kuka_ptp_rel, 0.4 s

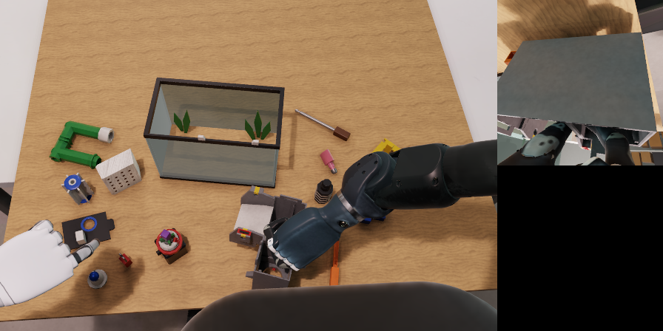R joints -98 -37 123 -7 -76 -3 -42, 344 -21 120, 36 51 -78, -86 50 -8, 6, tips 11 101 171, 12 131 180, -3 97 122, -22 100 124, -41 101 123. L joints -101 101 -130 -37 44 3 22, 318 274 219, 53 -15 -83, 31 -88 35, 46, tips -10 90 176, -11 151 186, 4 98 123, 23 100 124, 41 103 123. Camera 109 34 886, 45 -2 -89, -5 -100 0

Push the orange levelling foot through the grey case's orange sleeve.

R: PTP_REL {A1 -0.53, A2 -1.66, A3 -0.93, A4 -13.42, A5 8.19, A6 4.87, A7 24.60}
R: GRIP(0.0)
L: GRIP(50.4)
